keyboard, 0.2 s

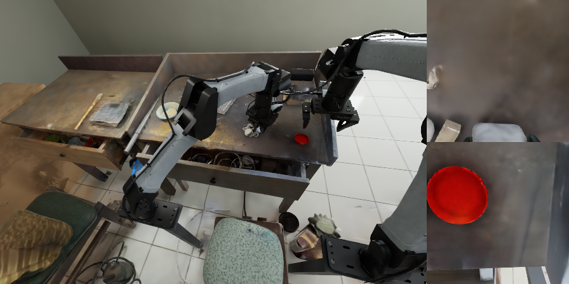R 305 457 389, 0 100 -1, 96 -1 -26, 98. L 126 536 468, 2 100 2, 72 0 -70, 28. Camera 559, -10 79 61, 99 12 0

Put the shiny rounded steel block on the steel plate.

L> a10 r21 w2 i1 l1 x28
